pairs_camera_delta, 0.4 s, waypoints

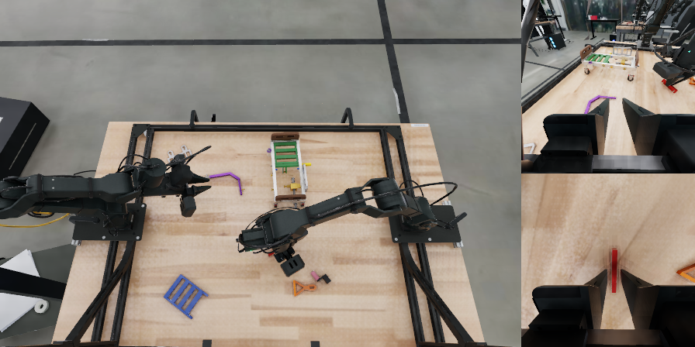R 53 237 994, 0 44 90, 50 78 -39, 18. L -165 33 978, 85 -2 52, 29 85 -44, 19. Camera 1017, 0 -44 -90

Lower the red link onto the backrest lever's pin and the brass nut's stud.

R: position x=+0 y=+1 z=+3 rotation rx=+0.0 ry=-0.2 rz=-0.4 grip=-18 | L: position x=+0 y=+0 z=-1 rotation rx=+0.0 ry=+0.1 rz=+0.0 grip=-1
